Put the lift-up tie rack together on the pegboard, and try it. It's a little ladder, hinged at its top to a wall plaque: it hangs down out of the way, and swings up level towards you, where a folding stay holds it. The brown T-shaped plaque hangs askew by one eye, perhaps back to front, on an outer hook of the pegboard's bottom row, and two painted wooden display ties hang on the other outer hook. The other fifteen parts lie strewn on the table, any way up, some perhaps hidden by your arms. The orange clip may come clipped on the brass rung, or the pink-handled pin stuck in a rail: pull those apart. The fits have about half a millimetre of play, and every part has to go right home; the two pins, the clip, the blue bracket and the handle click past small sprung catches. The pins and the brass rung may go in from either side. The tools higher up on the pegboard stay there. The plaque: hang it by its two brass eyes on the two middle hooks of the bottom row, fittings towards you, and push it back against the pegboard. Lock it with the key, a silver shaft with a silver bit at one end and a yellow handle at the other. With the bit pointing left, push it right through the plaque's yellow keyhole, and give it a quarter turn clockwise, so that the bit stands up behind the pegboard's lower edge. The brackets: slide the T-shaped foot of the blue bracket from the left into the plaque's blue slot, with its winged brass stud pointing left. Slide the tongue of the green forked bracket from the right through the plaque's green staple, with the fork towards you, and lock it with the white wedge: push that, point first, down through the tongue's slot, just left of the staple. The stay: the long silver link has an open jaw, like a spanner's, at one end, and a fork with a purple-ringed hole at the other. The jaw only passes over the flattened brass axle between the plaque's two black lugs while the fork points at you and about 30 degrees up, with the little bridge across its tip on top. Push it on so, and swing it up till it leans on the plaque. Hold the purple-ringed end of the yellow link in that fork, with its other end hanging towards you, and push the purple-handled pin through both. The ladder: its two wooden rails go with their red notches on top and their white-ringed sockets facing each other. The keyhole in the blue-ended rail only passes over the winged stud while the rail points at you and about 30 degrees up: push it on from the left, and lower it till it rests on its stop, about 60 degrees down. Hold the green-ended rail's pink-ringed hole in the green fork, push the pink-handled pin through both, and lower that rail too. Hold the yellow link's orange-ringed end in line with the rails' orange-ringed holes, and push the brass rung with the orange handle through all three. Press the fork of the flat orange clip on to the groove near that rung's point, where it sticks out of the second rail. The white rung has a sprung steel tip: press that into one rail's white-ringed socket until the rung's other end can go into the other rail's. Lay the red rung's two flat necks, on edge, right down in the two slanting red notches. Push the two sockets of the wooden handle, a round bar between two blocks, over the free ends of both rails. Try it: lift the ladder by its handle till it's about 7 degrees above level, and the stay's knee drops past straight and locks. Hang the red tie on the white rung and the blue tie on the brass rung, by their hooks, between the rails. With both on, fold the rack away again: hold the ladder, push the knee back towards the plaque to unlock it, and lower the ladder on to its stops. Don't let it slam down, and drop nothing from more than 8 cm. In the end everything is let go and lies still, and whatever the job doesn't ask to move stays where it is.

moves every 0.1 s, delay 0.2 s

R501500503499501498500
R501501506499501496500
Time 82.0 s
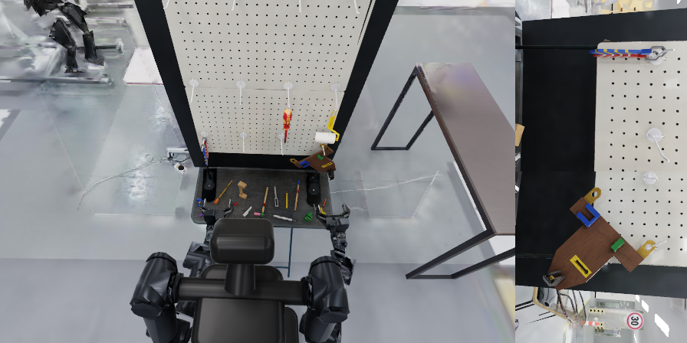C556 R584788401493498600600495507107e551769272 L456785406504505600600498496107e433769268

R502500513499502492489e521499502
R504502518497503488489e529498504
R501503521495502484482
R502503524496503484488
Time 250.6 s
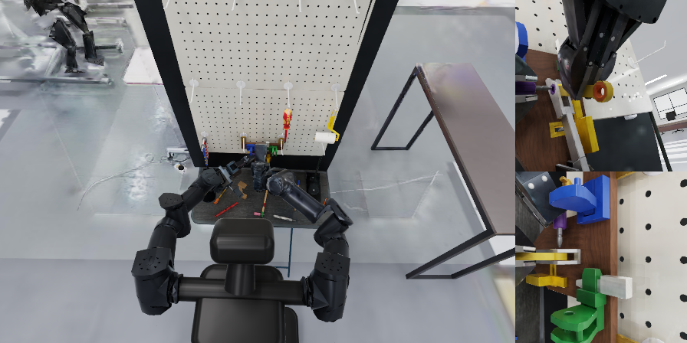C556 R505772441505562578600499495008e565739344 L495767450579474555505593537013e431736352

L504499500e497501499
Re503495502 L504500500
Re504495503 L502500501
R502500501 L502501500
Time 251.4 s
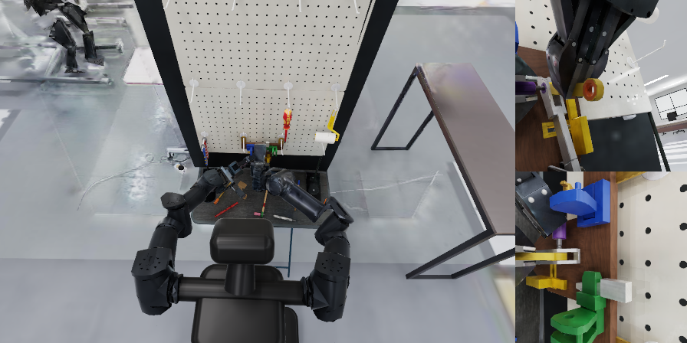C556 R505772441505562578600499495008e566738345 L497767450579474555505593537013e432736352

hold
L501500500
L503500500
L506500500
L509500500
L507500499
L508500499e499500500
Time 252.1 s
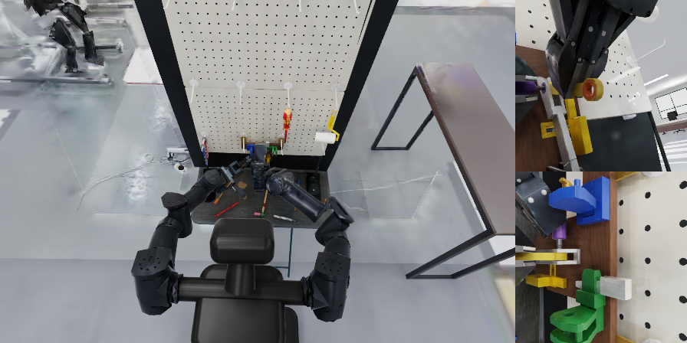C556 R505772442505562578600499495008e566738345 L498767450579474555505593537013e433736352

L511500499
L511500499e501500500
L512500498e500501499
L513500497e500501499
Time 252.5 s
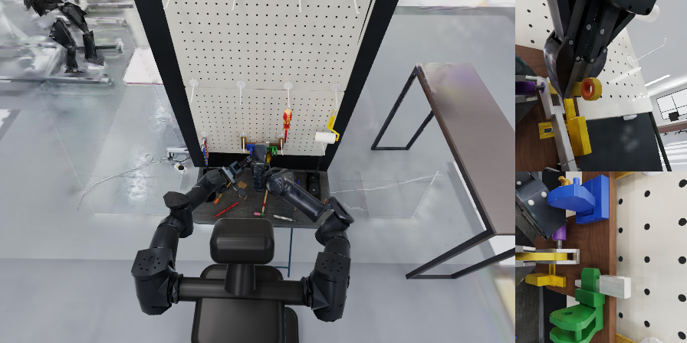C556 R506772442505562578600498494008e566738345 L498767451578473556505593537013e434736352

L513500497e500501499
L512500496
L511501496
R498500499 L508501497
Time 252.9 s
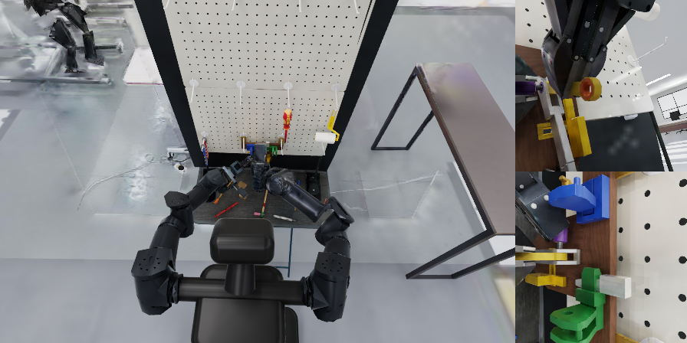C556 R506772442505562578600498494008e566738345 L500767451578474556504593538013e434735352

R498500499 L508501497
R498500499 L508501497e497501499
R498500499 L508501497e497502499
R498500499 L508501497e496502499
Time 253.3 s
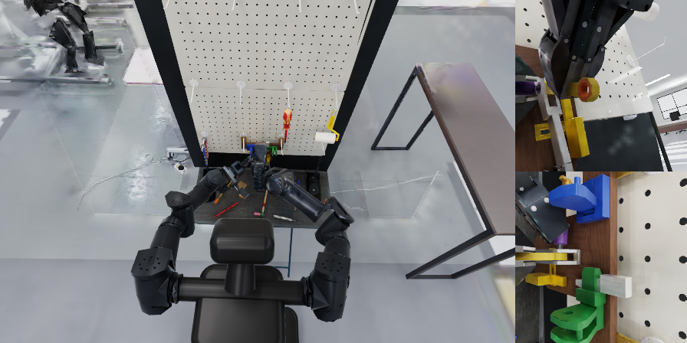C556 R506772442506562578600498494008e566738345 L500767451578473556505593537013e435735352

R498500499 L508501497e496502499
R498500499 L508501497e496502499
R498500499 L508501497e496502499
L508501497e496502499
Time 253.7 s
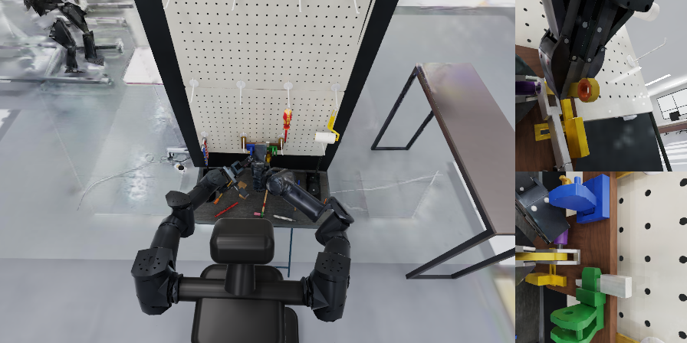C556 R506772441506562578600498494008e566738345 L500767451578473556505593537013e434735352

L508501497e496502499
L508501496499500501490e487502499
L508501496499498501490e481503497
L507501496498497500490
L507501496497496499490
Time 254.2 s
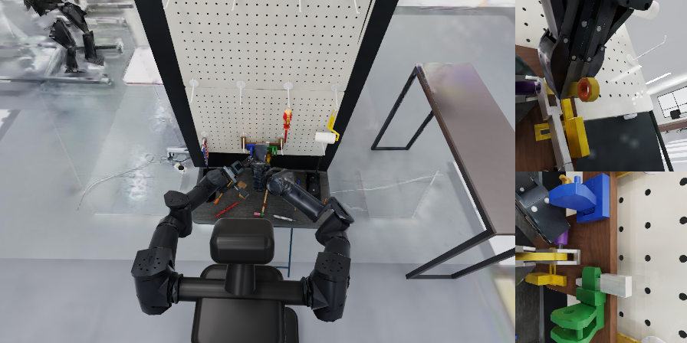C556 R506772441506562578600498494008e566738345 L500767451578474558502593538013e431736352

L506501496498497499490
L507501496
L507501497
L508501497
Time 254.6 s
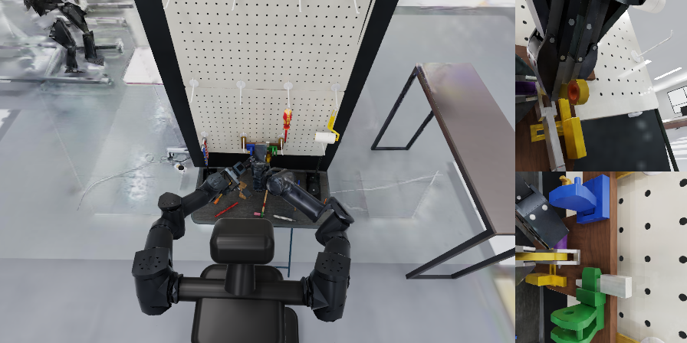C556 R506772441505562578600499494008e566738345 L501767450574475562501593536013e426737351

L508501497
L507501497
L507501497
L507501497
L507501497
L507501497
L507501497
L507501497
L507501497
L507501497
L507501497
L507501497
L507501497
L506501497499501500514
L505500498
R499500500500499500514 L503500498500501500507
R499500500500500500505 L501500498
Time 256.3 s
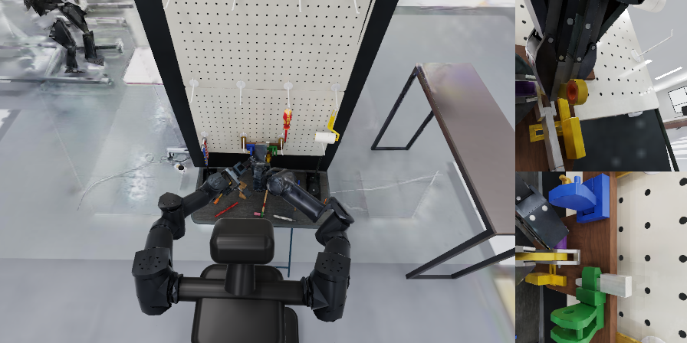C556 R506772441505562578600499494008e566738345 L501767451574476562501593536022e426737351

R501499500500501500509 L498501497
R504499500 L495502496
R504495496 L490503491
R506492493 L485506488
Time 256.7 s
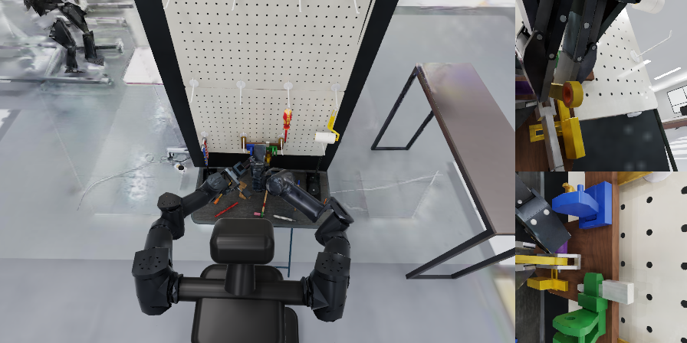C556 R504772441504563578600499496017e566738344 L501767450575475561501593536023e424737350

R506488488 L483507488
R507486484500501498500 L485506488
R509491486500497495500 L489505491
R512497491500495492500 L493504494
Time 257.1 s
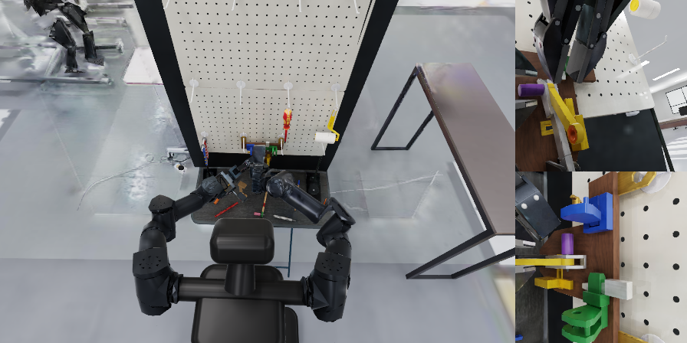C556 R503768435504563578600499496018e568738344 L495769445575475561501593536023e417738348

R516506497499493488500 L497501498
R516510501499490485500 L498501500
R519512503500490484500
R520512504500490484500
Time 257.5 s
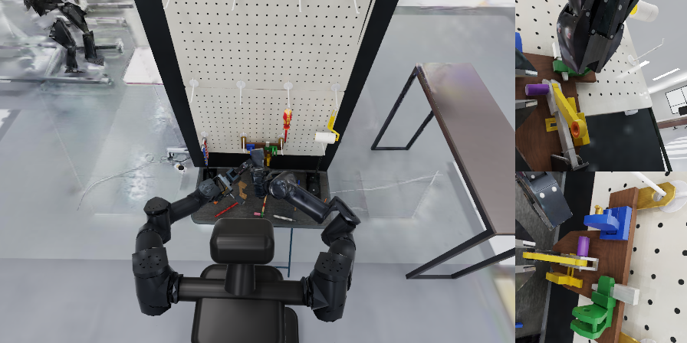C556 R506770431502564577598484510018e572736344 L493769443575475561501593536023e414739347

R519512504499490484500
R520511504500490484500
R519511504500490485500
R519512503499490484500
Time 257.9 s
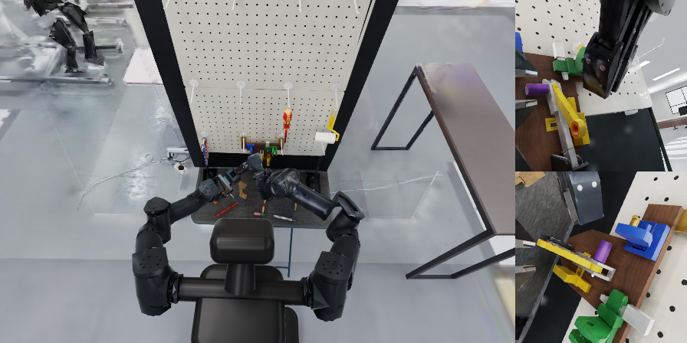C556 R511776431503565576589464527018e575731346 L493770443575475561502593536023e414739347

R519511504500490484500
R519511504500490485500
R519512503499490484500
R518511504500489484500
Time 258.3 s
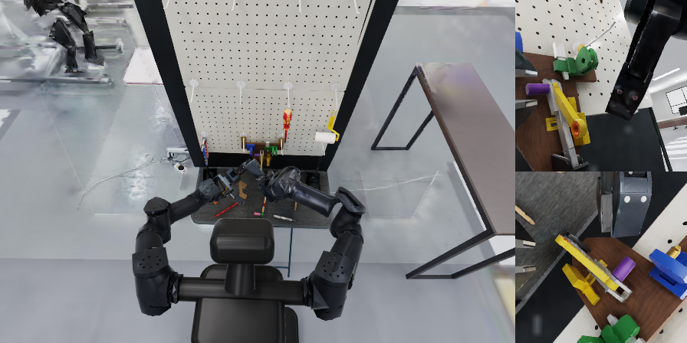C556 R515782430503566575574448542018e576726348 L493770443575475561501593536023e414739347

R517510504500489485500
R518511503500489484500
R517510503500489484505
R517510503500489485505
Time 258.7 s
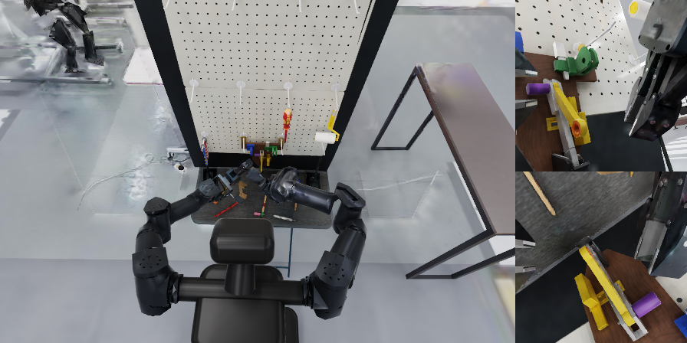C556 R520788430504567574553435555018e577722349 L493770443575475561501593536023e414739347

R516510504500489485500
R517511503500489484500
R516510503500489484500
R515510503500489485500
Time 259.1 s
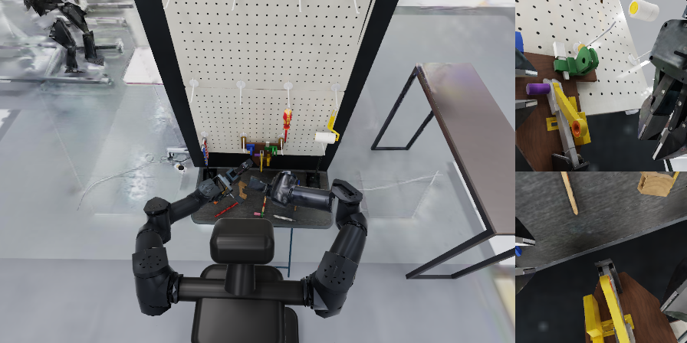C556 R525795429506568573527428564022e576717351 L493770443575475561501593536023e414739347

R514510504500488485500e498493503
R515510504500488485500
R515511502500489485500
R514511503500488485500
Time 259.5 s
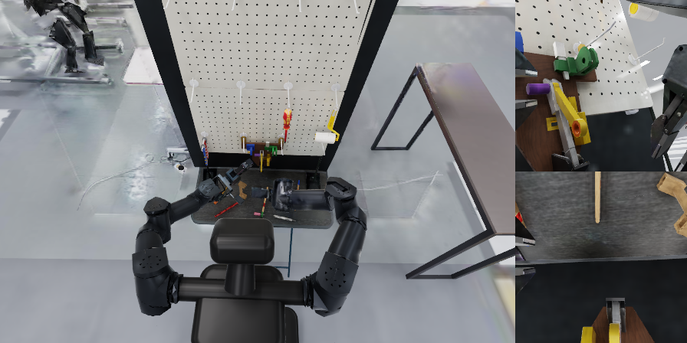C556 R530801429507568573500427568022e574714353 L493770443575475561501593536023e414739347

R514510504500488485500
R516510505500489485500
R515510505500489485500
R515510504500488485500
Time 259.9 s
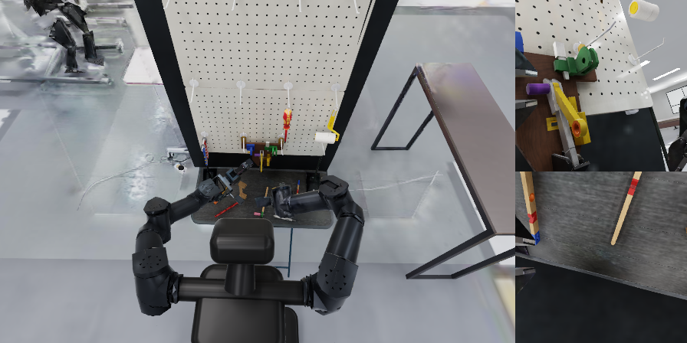C556 R534807428509568572473432568022e571711355 L493770443575475561501593536023e414739347

R514510504500488485500
R515510505500488485500
R514510505500488485500
R514510505500488485500
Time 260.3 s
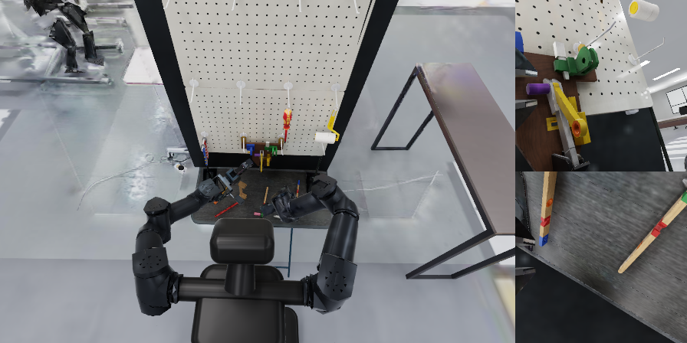C556 R539813428510568572448442562022e567710357 L493770443575475561501593536023e414739347

R513510504500487485500e493505501
R513510504500488485500e495507500
R515513502500489485505
R513514502500488485505
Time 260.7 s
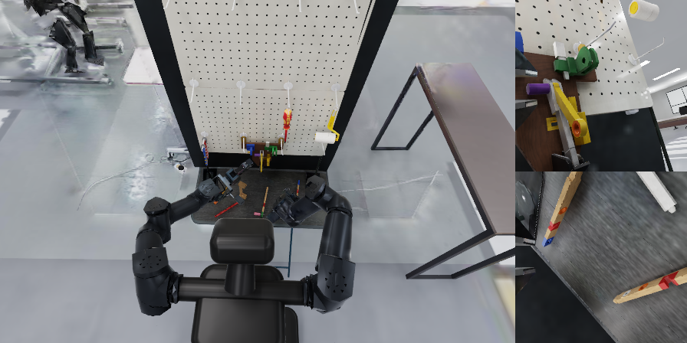C556 R544818428512567573426457552022e562710358 L493770443575475561501593536023e414739347

R513513502499487485500
R513513502499487486500e498510498
R512511503499489487500e503511496
R514512501499492488500
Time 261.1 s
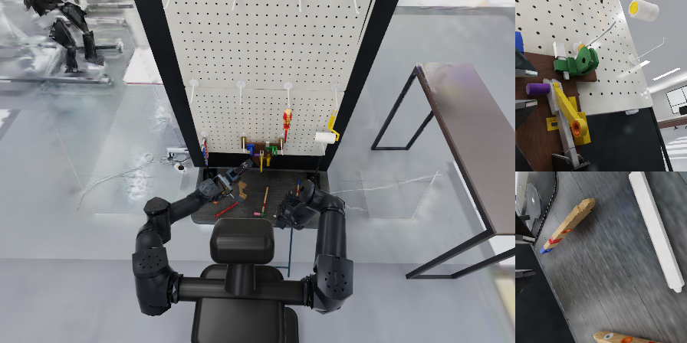C556 R547824428512566574410475536027e558714358 L493770443575475561501593536023e414739347

R510508502500493491500
R506506502500493493500
R506504503500494494500e510508496
R506504503500495494500e514508495
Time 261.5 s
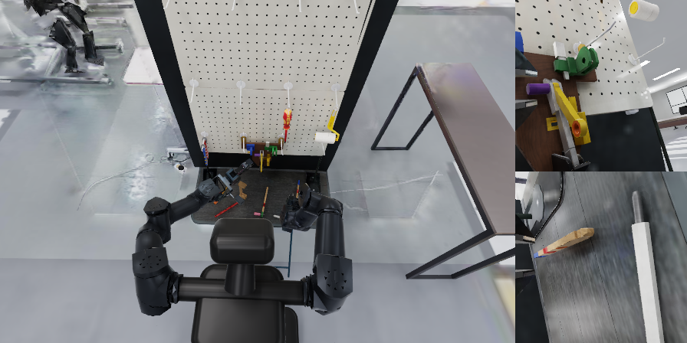C556 R551828427513566574404489527027e558717357 L493770443575475561501593536023e414739347

R510505502500497495500
R505502502501498497500
R503501503501497497500
R503502503500496497500e512506496
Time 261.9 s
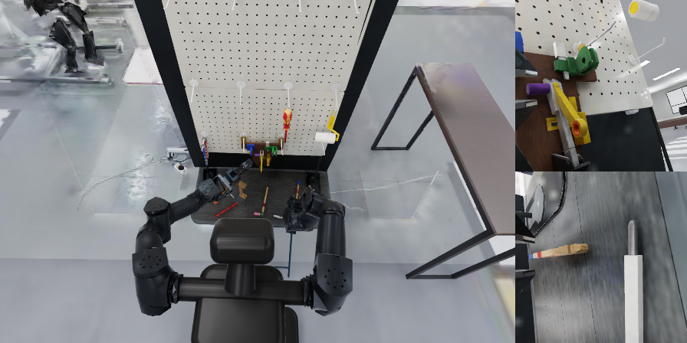C556 R553831427514565574402497522027e560720355 L493770443575475561501593536023e414739347

R504501503500498498500e513505496
R507499503
R502497504
R501497504
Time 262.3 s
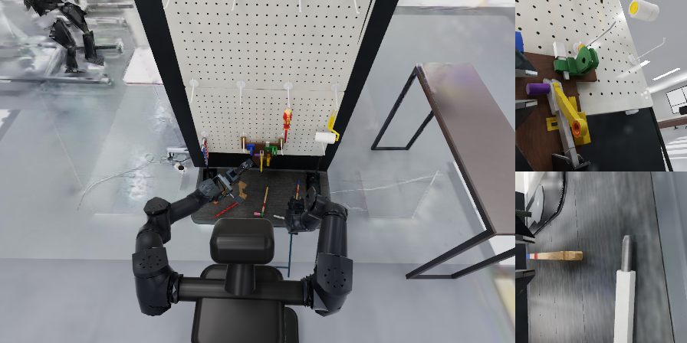C556 R553832427514565574402500518027e562721355 L493770443575475561501593536023e414739347

R501497504
R501497504
R501497504
R502498503
R501498502
hold
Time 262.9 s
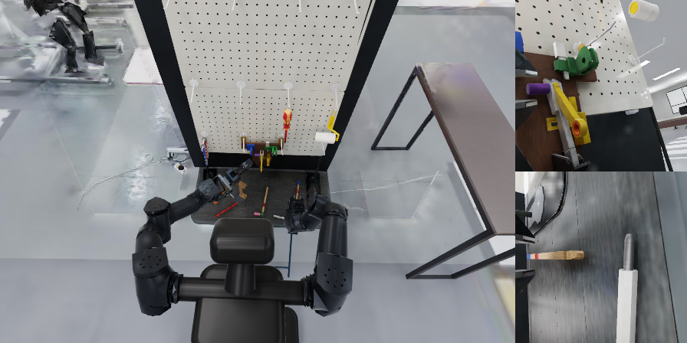C556 R553831427514565575402500519027e562721355 L493770443575475561501593536023e414739347

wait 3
R500503504
R501507506
R502513508
R500515508e501522490
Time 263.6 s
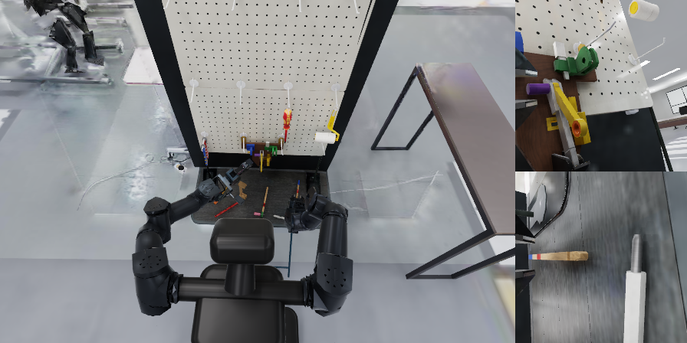C556 R554832429514565575402499519027e562723354 L493770443575475561501593536023e414739347

R500514508e502521490
R505511504
R503509503
R500508504
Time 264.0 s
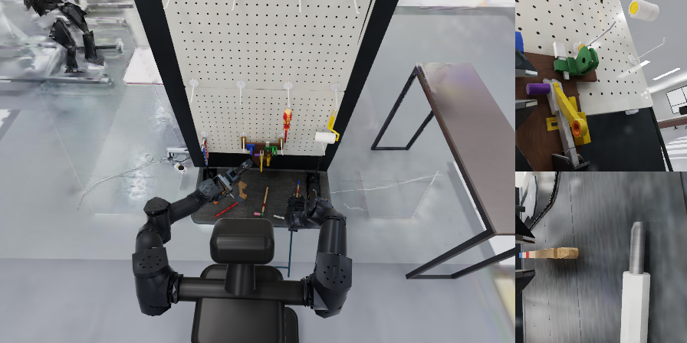C556 R555836433514565575402499519027e562728351 L493770443575475561501593536023e414739347

R499507504
R499507503
R500506502500501499500e501512493
R500505502e502511493
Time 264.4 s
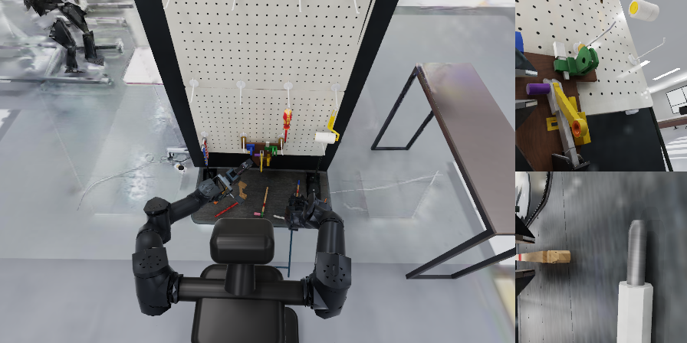C556 R555839435514565575402499519027e561732350 L493770443575475561501593536023e414739347

R503506501
R502504500
R499502499
R499502499500500501474
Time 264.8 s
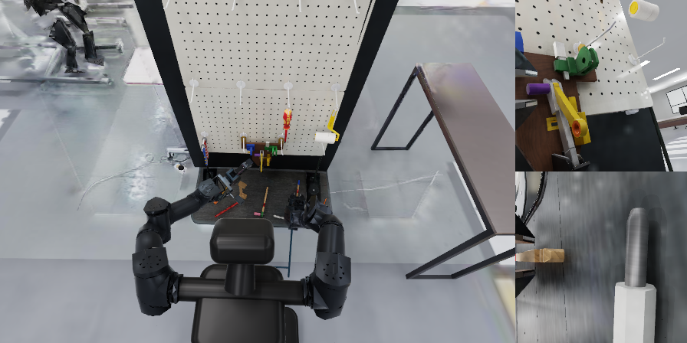C556 R555840436515564575402500520027e561735348 L493770443575475561501593536023e414739347

R499502499500500501474
R500502499500500500484
R500501499499500500493
R500501498499500500493
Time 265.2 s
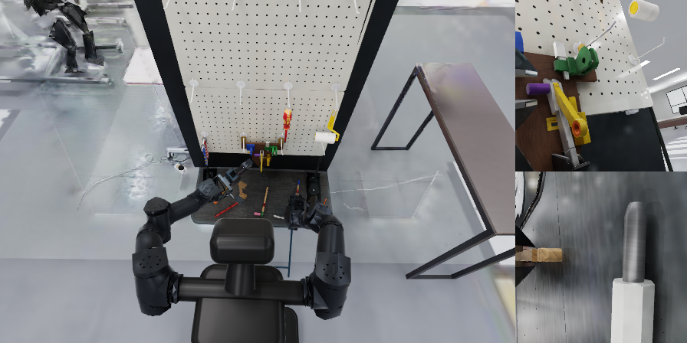C556 R555840436515564575402500519008e561735348 L493770443575475561501593536023e414739347

R500501498500500500493
R500502499
R500502499
R500502498
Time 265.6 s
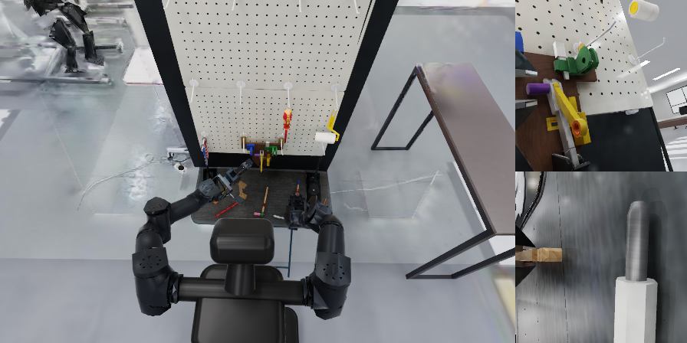C556 R555840436515564575402499519008e561735348 L493770443575475561501593536023e414739347

R499502498
R499501499
hold
R499501499
R499501499
R500501499
R500501499
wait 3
L500501500498499499500
L499502500496499498500
L499503498492500495500
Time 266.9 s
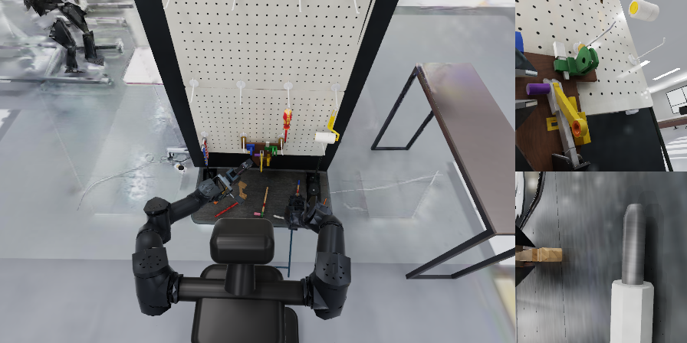C556 R555840436515564575402500519008e561735348 L493770444575476562501594535023e413739346

L498504498488500494500
R499497498 L498505498485500493500
R499493498 L497504497484500492500
R500481497 L498505497484500492500
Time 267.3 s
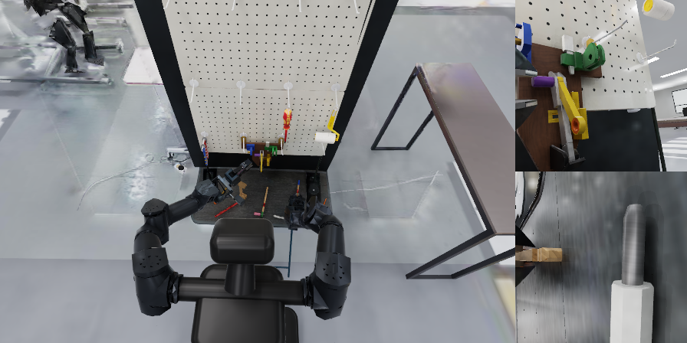C556 R555840435514564575402500519008e562734348 L492772444572481567508598519023e411739345

R501471498e526473509 L498505497483500492500
R495466497500501499493e524470508 L498504497484500492500
R490465494500502498493 L498503497486500493500
R486472496 L499503498491500495500
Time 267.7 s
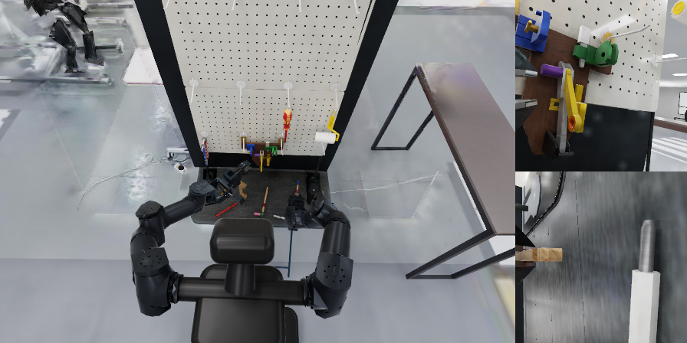C556 R554832432516565574402502520008e567726351 L490775443570490571519598494023e407740343

R484476495501500498493 L500502498492500495500
R482476491500501496493 L499504498490500495500
R473474489500500497493 L498503497489500495500
R482481496 L500501498493500496500
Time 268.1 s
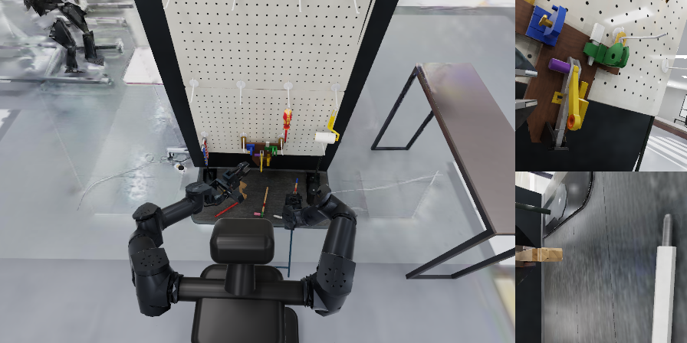C556 R547822428520565573402506521008e569718354 L489777443569496572526594480023e405740342

R483482495501500498493 L500500498494500496500
R481477491500502496493e498489503 L500502498491500495500
R471473489500500497493e496487504 L499503498490500495500
R482481495 L500501498494500497500
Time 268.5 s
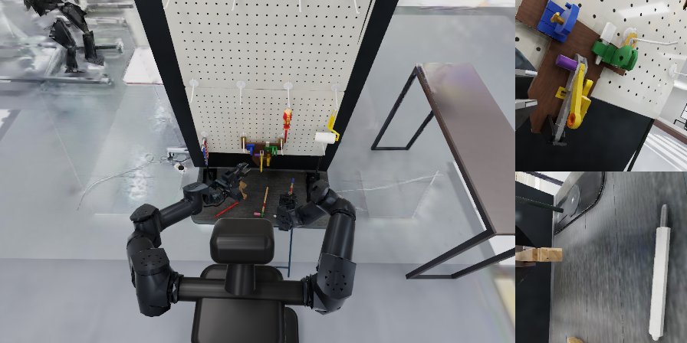C556 R539815424524564573403511522008e567712356 L488778442568501573532589469023e404740341

R482482494501500498493 L500501498494500497500
R478477491500501496493 L500503499490500495500
R471474489500500496493 L498503499489500495500
R481481495e499495501 L499500498494500496500
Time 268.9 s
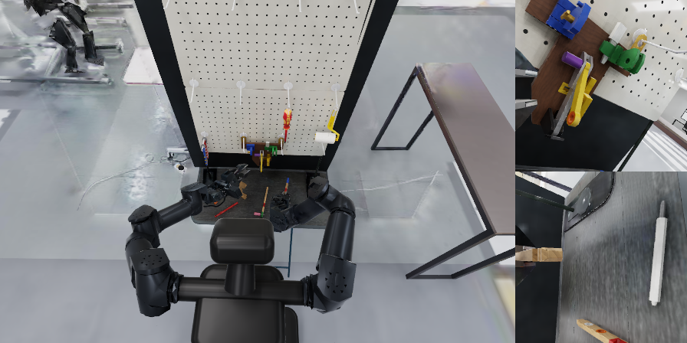C556 R532807419527563572404515523008e565708358 L487780442568507573537583458023e403741340

R481482494501500498493e501498500 L499501499494500496500e499504495
R481480489500502497493 L500503498491500495500
R471476487499500497493 L499502498490500494500
R480481494 L500501498494500497500
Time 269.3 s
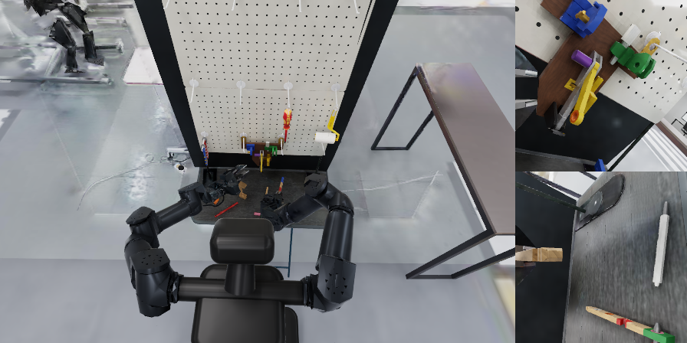C556 R524800415532562572405520524008e562705359 L486781441569512572542575448023e402741339

R481481495501500499493e498498501 L499501500493499497500
R479478491500501497493e496499501 L500502499490500495500
R473476487499501497493 L499502498490500495500
R482484493 L498502499494500497500
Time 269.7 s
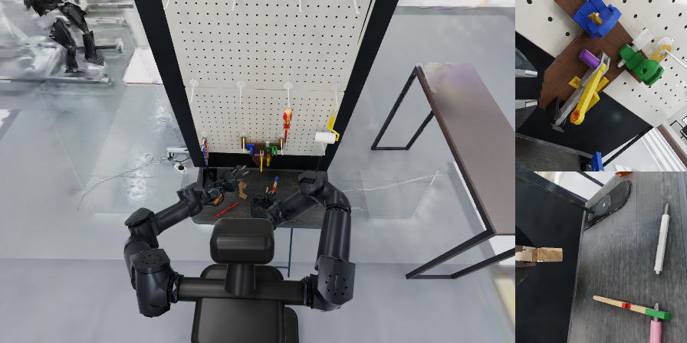C556 R516792411535561571406525525008e558702360 L486782441569517570546565439023e401742338

R480482497498497499493 L499502498492500496500
R478478495495496498493e501490501 L498504498487500494500
R478478498497496500493e502494500 L498502499491500495500
R483482502493494501493 L498502499490499495500
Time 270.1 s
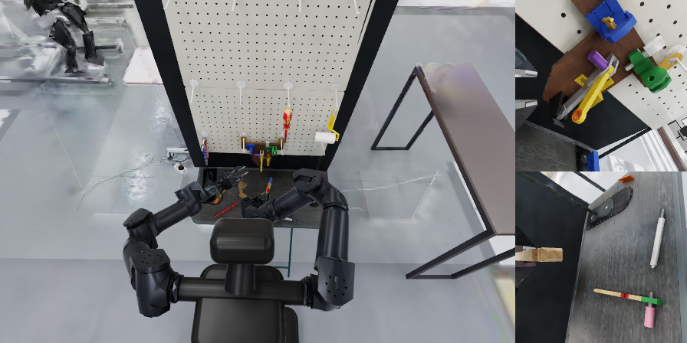C556 R508785407535563569407530520008e556699360 L485784440570523567550552431023e400742337

R484482503488490500493 L498505498485499493500
R479474509488489501493 L498504498484500492500
R480475510488489501493e507483499 L497504499484500492500
R480475511488489502493e505487499 L496505499484499493500
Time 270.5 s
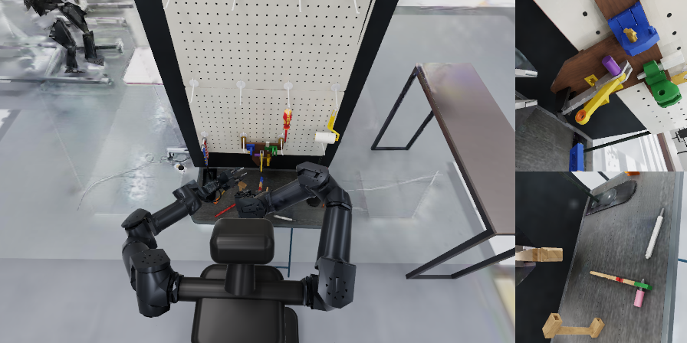C556 R500780407527574562405532503008e557693360 L484786439572529563554533423023e400742337

R481477510487490503493 L496505499484499493500
R481475511488489502493 L497504499484499492500
R480475511488488501493 L496503501484499492500
R481475511489490501493 L498503501485499493500
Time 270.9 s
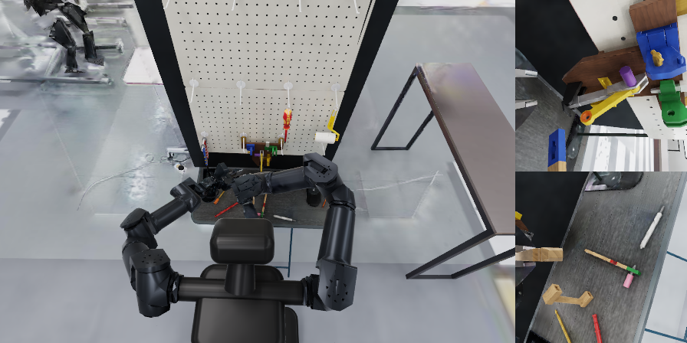C556 R494773408517585550406529482008e557688360 L483789438575535556557510418023e400741338

R481475511490491502493e481497501 L498502501485499493500e507501503
R485473515493498504493e486502501 L498502500485499493500e507502503
R488474517495505506493 L498502501486499492500
R494473521498510507493 L499502500491499495500
